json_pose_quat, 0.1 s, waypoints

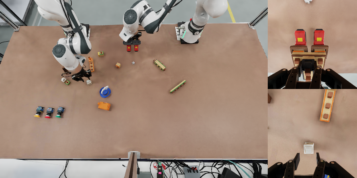R 442 -364 74, 1 0 -100, -40 92 -1, 46. L 119 -3 159, -44 -1 -90, 2 -100 1, 32. Camera 826 28 928, -33 -2 -94, 0 100 -2
{"right": {"position": [0.442, -0.364, 0.074], "rotation": [0.006, -0.202, 0.979, -0.003], "gripper": 0.046}, "left": {"position": [0.119, -0.003, 0.159], "rotation": [0.005, 0.974, 0.009, -0.228], "gripper": 0.032}}

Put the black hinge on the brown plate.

{"right": {"position": [0.442, -0.365, 0.074], "rotation": [0.005, -0.200, 0.980, -0.002]}, "left": {"position": [0.131, -0.002, 0.142], "rotation": [0.011, 0.974, 0.016, -0.227], "gripper": 0.000}}
